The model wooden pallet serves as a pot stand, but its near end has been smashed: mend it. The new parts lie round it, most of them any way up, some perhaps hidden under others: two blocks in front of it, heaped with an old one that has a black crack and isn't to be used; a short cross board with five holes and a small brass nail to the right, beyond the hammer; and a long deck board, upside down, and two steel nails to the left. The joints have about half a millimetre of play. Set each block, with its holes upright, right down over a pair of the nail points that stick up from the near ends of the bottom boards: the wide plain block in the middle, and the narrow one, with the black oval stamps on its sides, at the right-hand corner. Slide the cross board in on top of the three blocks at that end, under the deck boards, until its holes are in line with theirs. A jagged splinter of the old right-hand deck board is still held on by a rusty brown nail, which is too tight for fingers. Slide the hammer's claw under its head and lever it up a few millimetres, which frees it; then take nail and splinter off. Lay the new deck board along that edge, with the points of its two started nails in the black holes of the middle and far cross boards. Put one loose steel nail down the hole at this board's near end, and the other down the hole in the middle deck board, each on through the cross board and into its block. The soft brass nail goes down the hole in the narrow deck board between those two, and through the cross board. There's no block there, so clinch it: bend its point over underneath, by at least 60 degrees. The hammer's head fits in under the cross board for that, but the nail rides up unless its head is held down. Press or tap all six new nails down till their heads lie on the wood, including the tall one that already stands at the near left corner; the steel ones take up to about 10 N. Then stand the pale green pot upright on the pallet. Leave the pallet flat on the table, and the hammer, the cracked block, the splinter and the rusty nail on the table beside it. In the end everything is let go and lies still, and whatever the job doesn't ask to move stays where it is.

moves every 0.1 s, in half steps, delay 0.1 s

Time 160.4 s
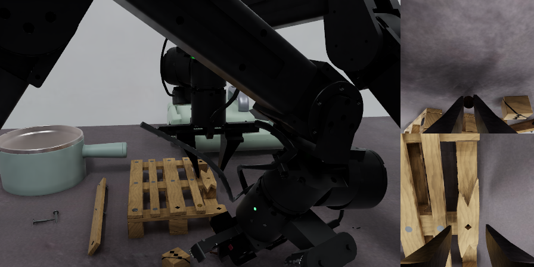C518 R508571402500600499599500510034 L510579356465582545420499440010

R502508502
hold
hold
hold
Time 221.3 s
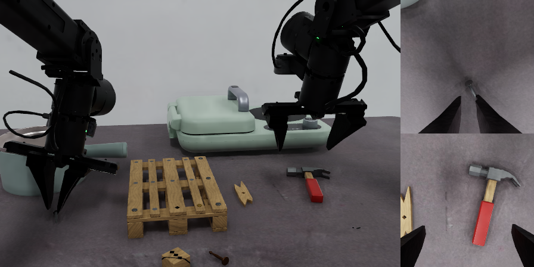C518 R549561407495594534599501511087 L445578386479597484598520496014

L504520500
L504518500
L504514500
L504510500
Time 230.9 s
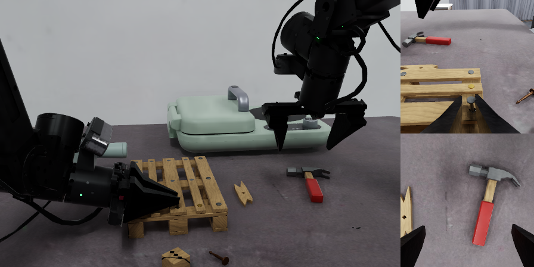C518 R549561407495594534599501511087 L495569377596523513512503401013

hold
hold
hold
hold
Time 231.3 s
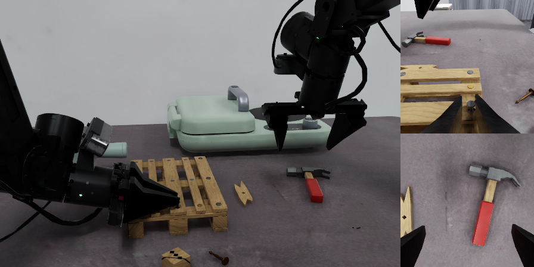C518 R549561407495594534599501511087 L495569377596523512512503401013

hold
hold
L496486500499500506500
L492470499498500514500
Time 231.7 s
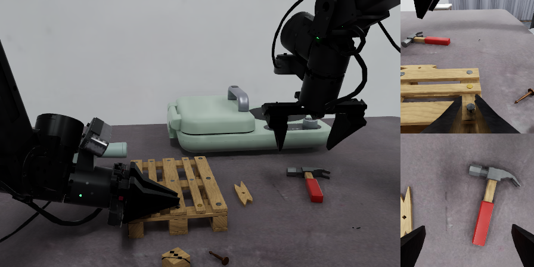C518 R549561407495594534599501511087 L495569377596523512512502401013

L495472505501500526500
L501480512504498535500
L503494510503498541495
L503494510503498543495
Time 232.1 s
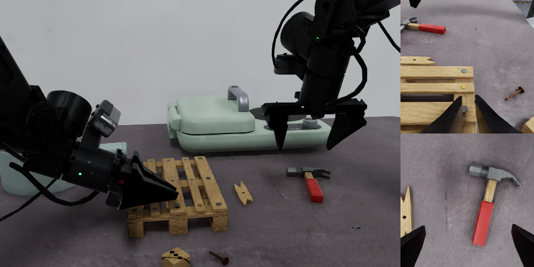C518 R549561407495594534599501511087 L495566375591541509511497401012

L503494512503498541500
L500494514503498541500
L500502516504500535493
L502508516507500529493
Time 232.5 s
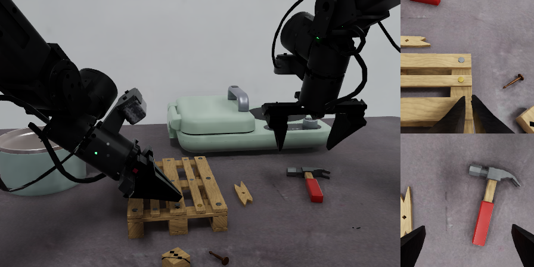C518 R549561407495594534599501511087 L495567374579561507511496401007

L502504516508500515500
L502494516509500505500
L502494520510500499500
L504502521510500497500
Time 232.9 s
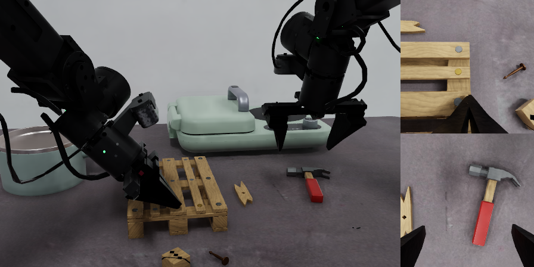C518 R549561407495594534599501511087 L495570374570571505511496401000

L500506520512500497500
L494506519512500497500
L490514519512498501500
L488520517510498503500
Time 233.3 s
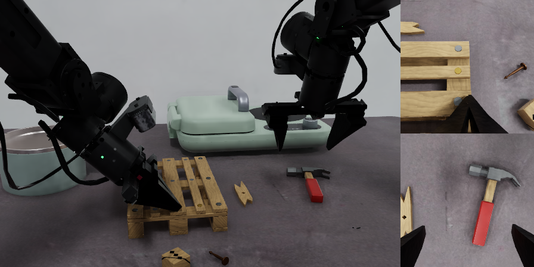C518 R549561407495594534599501511087 L495571374573569505510496401000

L486522516509496507500
L484526516509496511500
L480532518508494513500
L478534517506494515500
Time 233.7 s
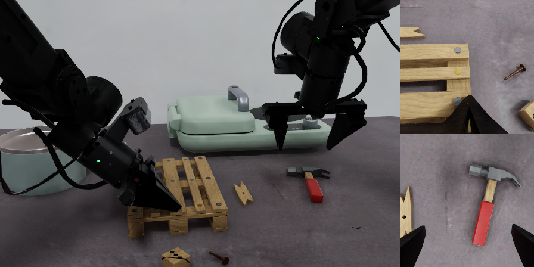C518 R549561407495594534599501511087 L495571374576565505509497400000

L476536515506494517500
L472540515506492519500
L470544514508492519500
L472544515505492521500
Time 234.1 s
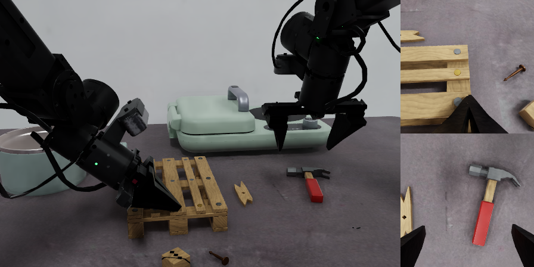C518 R549561407495594534599501511087 L495571374578562505507499400000

L472542515503490525500
L472542515503490527500
L470544516503488527500
L470544516503488527500
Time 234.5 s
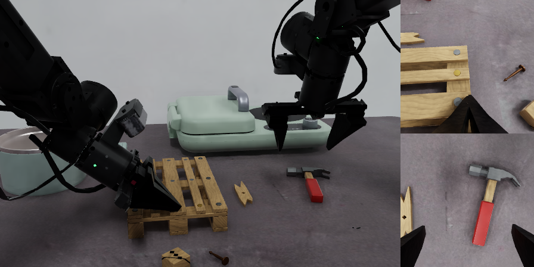C518 R549561407495594534599501511087 L495571374579561504506499400000

L470544516503488527500
L470544516503488527500
L470542516503488527500
L470542516503488527500
L470544516503488527500
L480522512503488527500
L489502507503488527500
L493494507502486532500
L499482506498488532500
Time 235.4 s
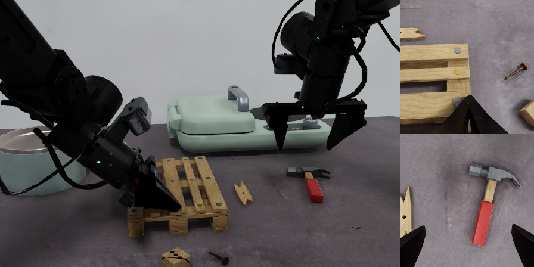C518 R549561407495594534599501511087 L495571374573568507509500400000

L501478512496490536500
L502476520497490538500
L501476526501490538500
L499480524499490540500
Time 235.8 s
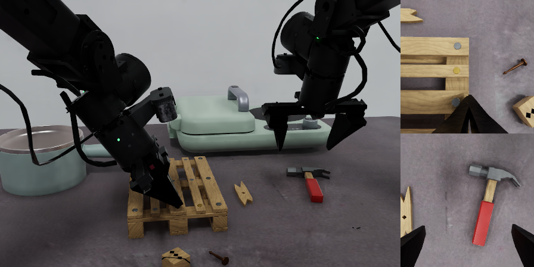C518 R549561407495594534599501511087 L495569373554584505514497401000

L499490522503492529500
L500500520504494517500
L502500520505494509500
L505490521508496503500
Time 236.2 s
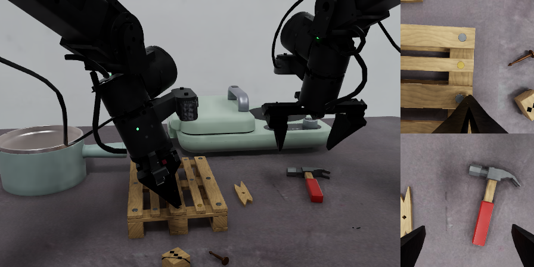C518 R549561407495594534599501511087 L495570374537593504518497402000

L507486521508498497500
L507484521508500497500
L507484521509500495500
L507486521509500495500
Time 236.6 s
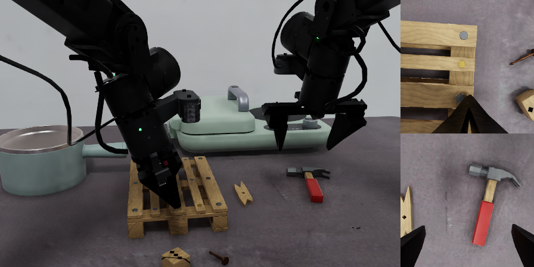C518 R549561407495594534599501511087 L495570374536593504519497402000

L506488517508500497500
L505490511506500499500
L503494506
L502498502
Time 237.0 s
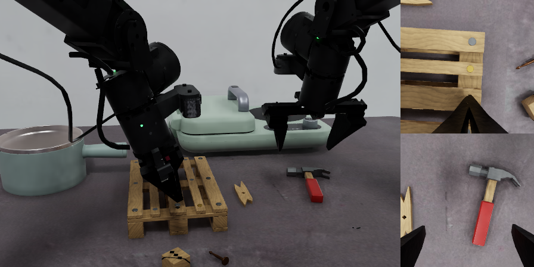C518 R549561407495594534599501511087 L495569376537593507519499402000

hold
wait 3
L500504500
L500510500
L500514498
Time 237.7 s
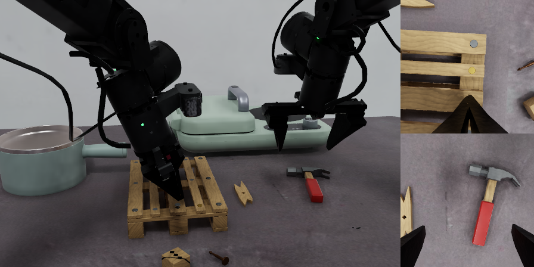C518 R549561407495594534599501511087 L496569377537593508519500402000

L498514498
L494516497
L489518495
L489516495
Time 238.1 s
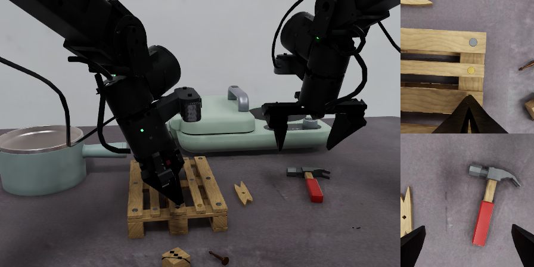C518 R549561407495594534599501511087 L496570377537592508519501402000

L487520494
L483524492
L485524494
L481528492495500505500
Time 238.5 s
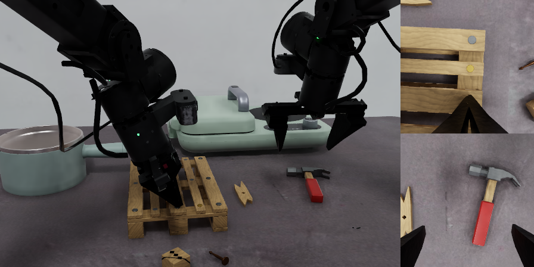C518 R549561407495594534599501511087 L495571376540591509518502402000

L479530489495498505500
L477534489495498507500
L477532489495498511500
L477532489492498513500
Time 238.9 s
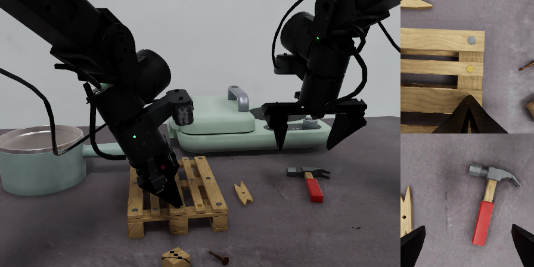C518 R549561407495594534599501511087 L495571376543590510518502402000

L477532489492498513500
L477532489494498513500
L477532491494498513500
L477532489492496513500
L477532489492496513500
L477532489492496513500
L477532489492496513500
L477532489492496513500
L489510495492496513500
L498488500492496513500
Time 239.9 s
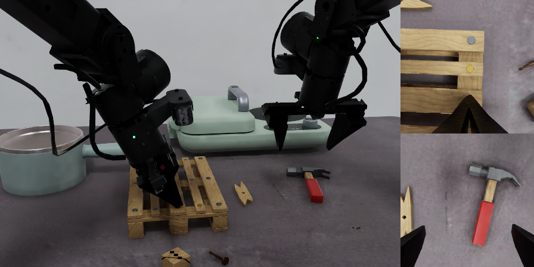C518 R549561407495594534599501511087 L495571376543590510517502402000

L481470508493490511514
L466452518495486507508
L446462530495480505515
L435478534493476505510
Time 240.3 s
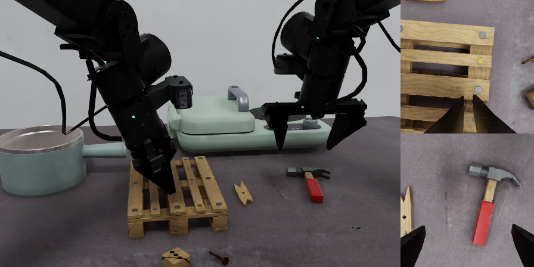C518 R549561407495594534599501511087 L492566378537593509522501402009

L431490536493474507506
L453496524493482505500
L455496523494482503513
L446494530494480503513
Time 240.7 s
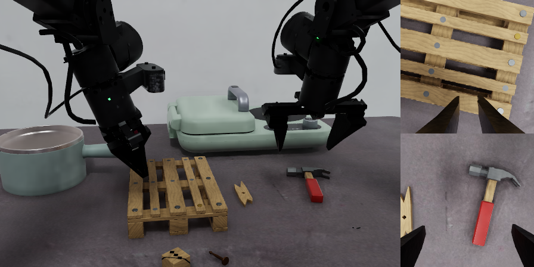C518 R549561407495594534599501511087 L480562386532594512536500407021

L435490538495474505507
L452494526495482505500
L455494525495482505506
L446492530494480503506
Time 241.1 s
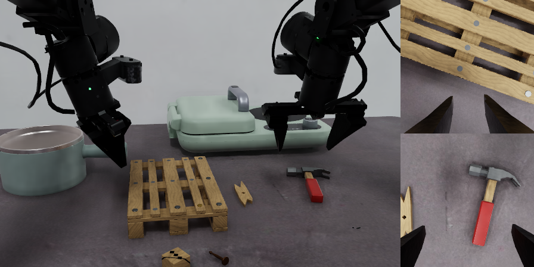C518 R549561407495594534599501511087 L471560392528595515548500412031

L433492538493474505500
L453496524494482503500
L455496523494482503500
L446492530494478503500
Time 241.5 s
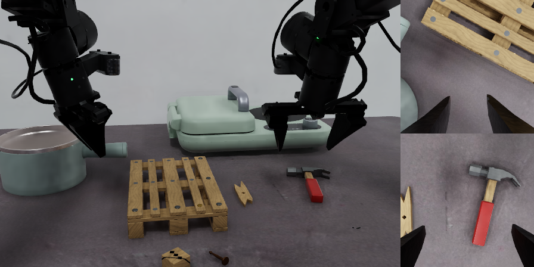C518 R549561407495594534599501511087 L461558399523596516558499419035

L435492534495476505500
L451496522495482505500
L464498518494484503500
L468498516494486501500
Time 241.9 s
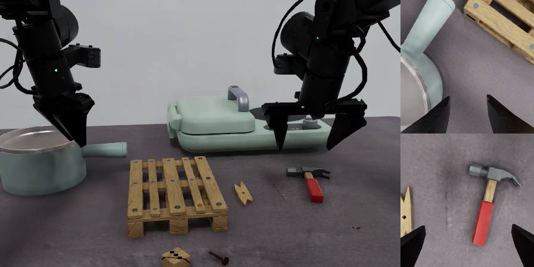C518 R549561407495594534599501511087 L451556405519597518567500426035

L466498516494486501500
L470500512496488503500
L477500509496490501500
L483502506496492501500
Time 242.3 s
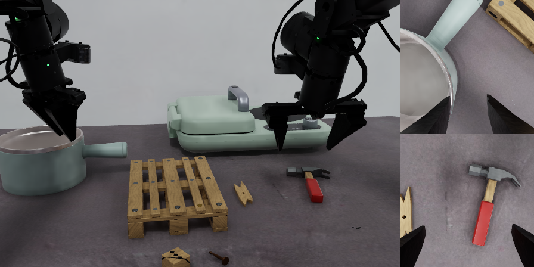C518 R549561407495594534599501511087 L445555409516597517573500432035

L483502506496492501500
L485502506496492501500
L485502506496494501500
L483502504496494501500
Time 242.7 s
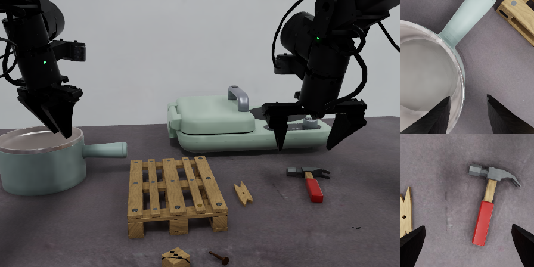C518 R549561407495594534599501511087 L443554411515597517576500435035

L488504503498494500500
L494506499
L498506500
hold
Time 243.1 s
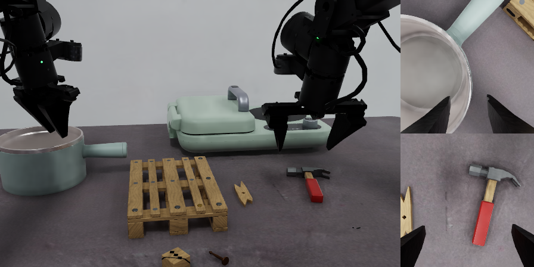C518 R549561407495594534599501511087 L441555411514598517577500436035

hold
hold
L502524502
L503544506498502500500
L505550509
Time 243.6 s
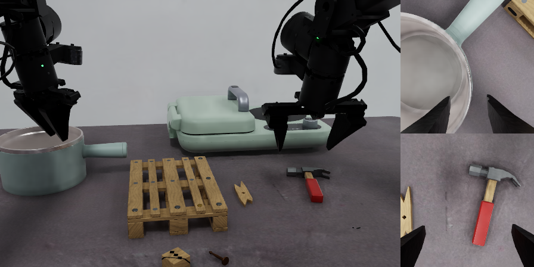C518 R549561407495594534599501511087 L441557411514598517577500437035

L507546511
L507534509
L507524507
L505516505
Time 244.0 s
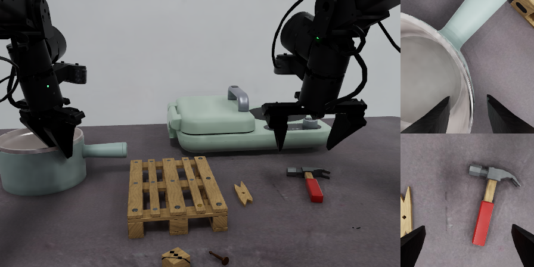C518 R549561407495594534599501511087 L442565413514598516577500436035

L504510502
L502506502
L500506500
L500504500500500500465
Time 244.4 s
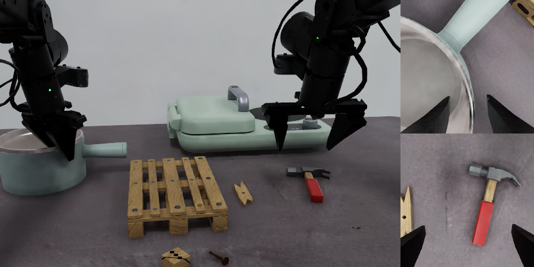C518 R549561407495594534599501511087 L442566413514598517577500436035

L502504500500500500465
L500502500500500500479
L500502500500500500492
L500502500500500500492
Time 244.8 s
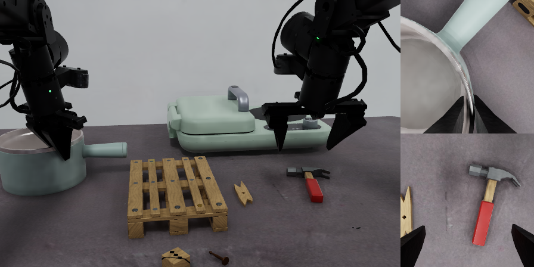C518 R549561407495594534599501511087 L442566413514598517577500436009

L500502500500500500492
L500472498
L500442498
L513424492
L525420491
L548442488
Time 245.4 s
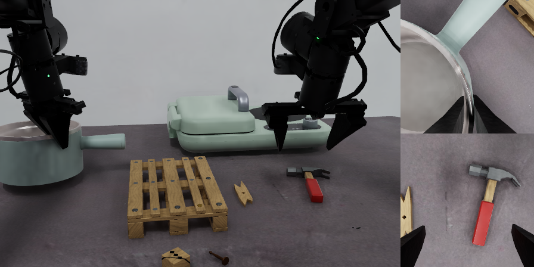C518 R549561407495594534599501511087 L443559411514598513577498437009

L565460480
L561474483506500499492
L558478485506498499492
L558478487508496501492
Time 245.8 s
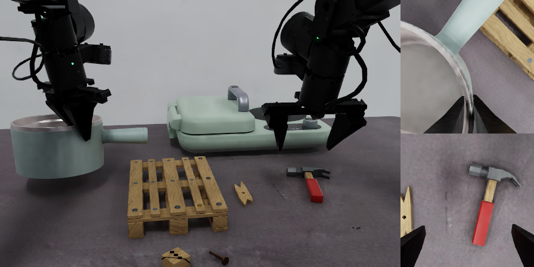C518 R549561407495594534599501511087 L455555406515598512576496435009

L554476488510498501492
L560476489510498501492
L566478488510498499492
L556478491510498499492
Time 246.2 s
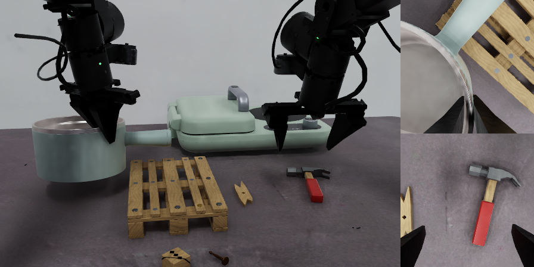C518 R549561407495594534599501511087 L467555402514598511577497436009

L556478489510498499492
L564478484508498499492
L558480487508498499492
L562478486508498497492
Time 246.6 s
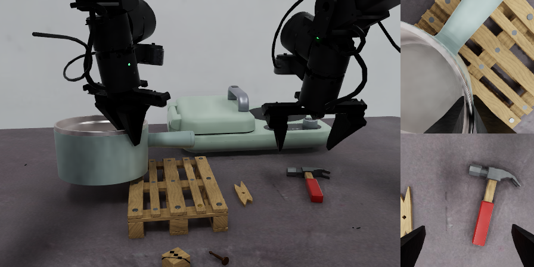C518 R549561407495594534599501511087 L478554397513598513577498436009

L566478484508498497492
L558478489508498499492
L560478489508498499492
L558480489508498501492
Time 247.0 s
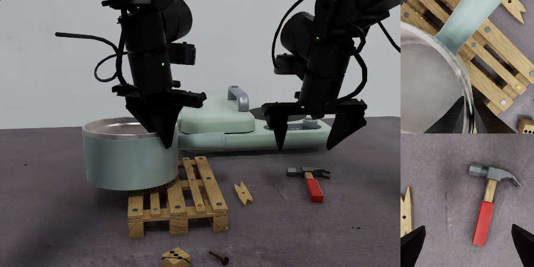C518 R549561407495594534599501511087 L490554392515598512577497436009

L552482490508496501492
L528482499508496501492
L520486504510498501492
L519490506510498503492
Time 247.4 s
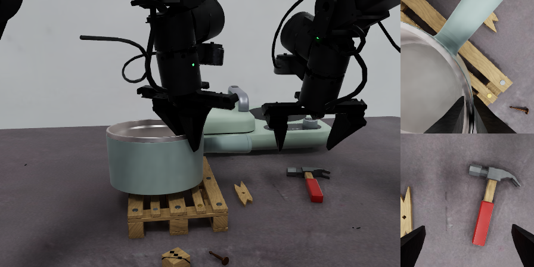C518 R549561407495594534599501511087 L500553388515598512577496436009

L524492505510498501492
L522490505508498499492
L513494508508500499492
L504500513508500499492
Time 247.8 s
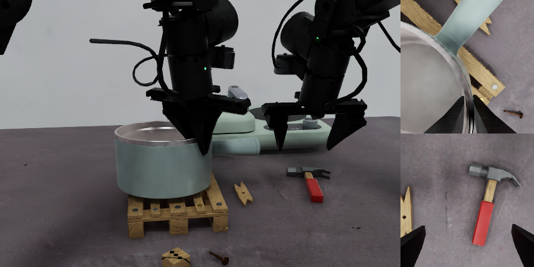C518 R549561407495594534599501511087 L504554387514598513577497437009

L503504512508500499492
L503504510506500499492
L503506510
L503510510
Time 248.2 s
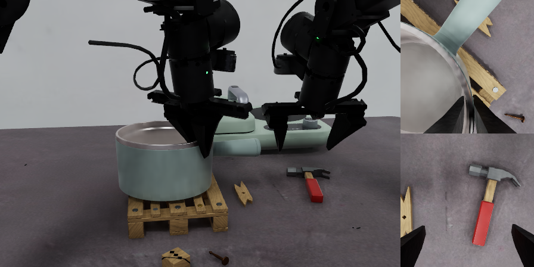C518 R549561407495594534599501511087 L504556387513598515577499436009

L501508510
L499506508
L499504506
L499504506
